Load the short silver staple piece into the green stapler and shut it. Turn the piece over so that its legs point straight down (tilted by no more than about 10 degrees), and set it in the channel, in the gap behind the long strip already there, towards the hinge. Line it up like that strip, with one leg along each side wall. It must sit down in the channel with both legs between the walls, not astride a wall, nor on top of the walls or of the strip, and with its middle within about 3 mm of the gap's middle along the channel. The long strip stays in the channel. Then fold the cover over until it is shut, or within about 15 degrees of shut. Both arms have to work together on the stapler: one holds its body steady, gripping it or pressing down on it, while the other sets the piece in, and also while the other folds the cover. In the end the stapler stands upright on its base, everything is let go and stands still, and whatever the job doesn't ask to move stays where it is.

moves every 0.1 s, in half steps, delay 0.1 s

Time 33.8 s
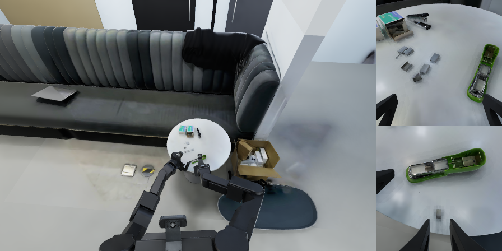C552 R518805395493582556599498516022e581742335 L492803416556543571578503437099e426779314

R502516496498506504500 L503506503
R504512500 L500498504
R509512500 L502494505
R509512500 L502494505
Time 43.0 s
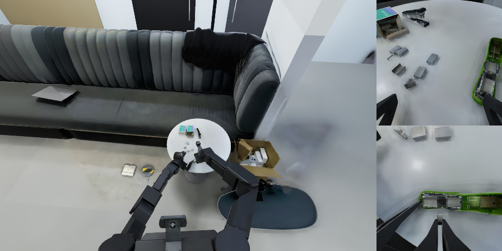C552 R515802410476595522592515536004e574732344 L497808420556542572578505437099e427773322

R500504511
R499504513501498498500
R496502514
R496500514
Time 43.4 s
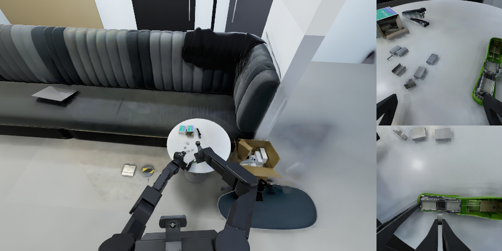C552 R515803411476595522591515538004e573733344 L497808420556542572578505437099e427773322

R498498514
R499496513
R499496513
R498496510
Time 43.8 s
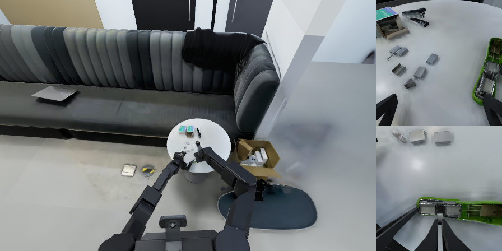C552 R515804412476595522591515538004e572733344 L497808420556542572578505437099e427773322

R498496510
R497494507
R499494508
R497494507
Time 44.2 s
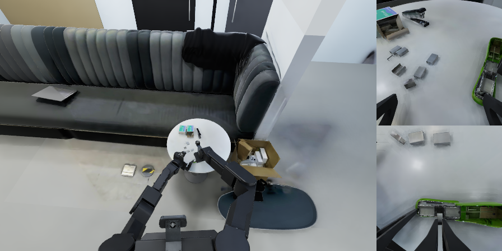C552 R515804412476595522591515538004e572733345 L497808420556542572578505437099e427773322

R497494507
R498496504
hold
hold
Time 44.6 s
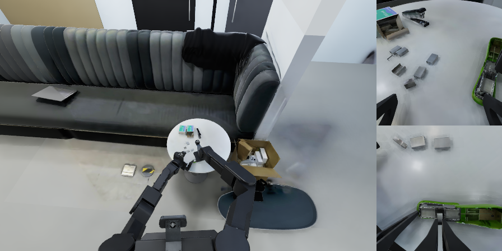C552 R515803413476594522591514538004e571732345 L497808420556542572578505437099e427773322

hold
R502502501500498500500
R500504500 L500500500
R502506501 L500502500
R500508500 L500504500
R498510499502498501500
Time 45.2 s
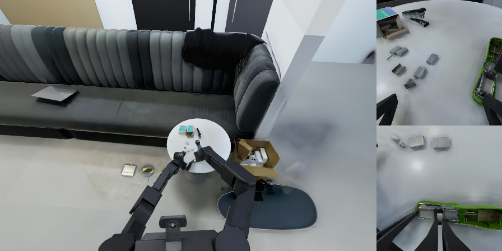C552 R515804414476594523591514538004e571732345 L497808420556542572578505437099e427773322

R497510497
R496510494
R498510495
R498508495
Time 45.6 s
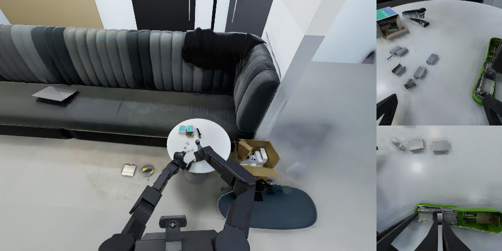C552 R515804414475594524591514539004e571732345 L497808420556542572578505437099e427773322

R496508494
R497510492
R496506494
R498506495
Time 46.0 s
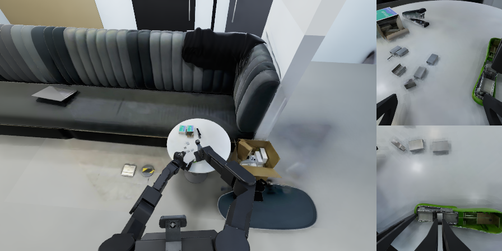C552 R515804414475594524591514539004e571733345 L497808420556542572578505437099e427773322

R498506495
R498506495
R498504495
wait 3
R500502500
R498504499
R498504499
R496504498
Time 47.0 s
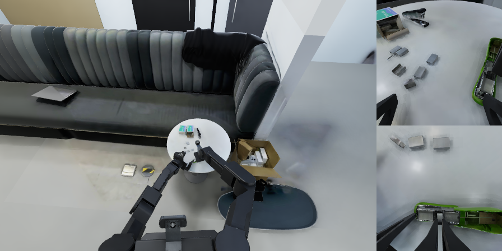C552 R515805414475594523591514539004e571733345 L497808420556542572578504437099e427773322

R497502501
R497502503
R498502504
R502504505
